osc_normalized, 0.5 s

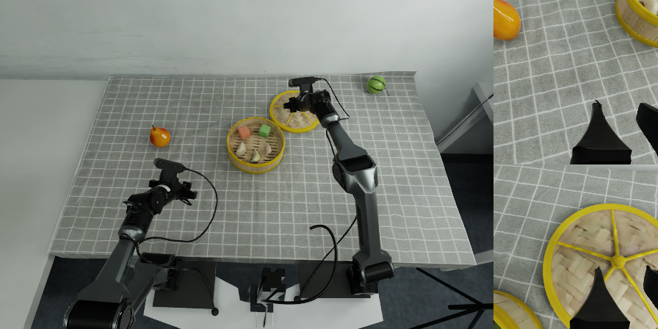R 611 -135 91, 60 14 -79, 21 -98 -1, 42. L 245 258 133, 59 -16 -79, -26 -97 0, 38. Camera -114 32 942, 47 2 -88, 3 -100 -1

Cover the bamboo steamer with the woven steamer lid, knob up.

[0.063, -0.041, -0.042, 0.003, -0.038, 0.030, 0.16, 0.000, 0.000, 0.000, 0.000, 0.000, 0.000, 0.23]
